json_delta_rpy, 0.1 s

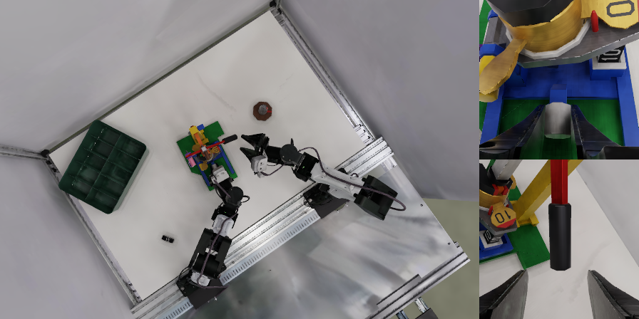R 323 -114 180, 72 68 -17, 63 -52 58, 49. L 326 22 40, 96 -11 -26, -12 -99 0, 18. Camera 205 -15 1425, 6 -4 -100, -56 -83 0

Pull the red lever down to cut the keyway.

{"right": {"position": {"x": -0.5, "y": 0.3, "z": -0.1}, "grip": 0.58}, "left": {"position": {"x": -7.1, "y": 1.6, "z": -0.9}, "rotation": {"roll": 0.3, "pitch": 0.0, "yaw": -0.2}, "grip": 0.00}}
